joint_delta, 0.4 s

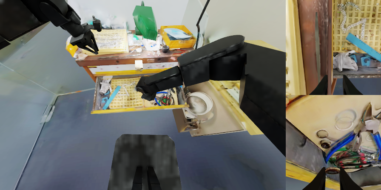R joints -75 7 119 -88 -75 -28 83, 490 -45 83, 2 -41 -91, 88 -42 21, 17. L joints 86 -50 -80 76 76 -59 -69, 618 269 338, 20 -25 -95, -98 -10 -18, 19. Torso joints 109. Base. Camera 219 21 567, 52 1 -85, 2 -100 0

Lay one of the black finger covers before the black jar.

R498507493491494485500496 L500497500508499519506502
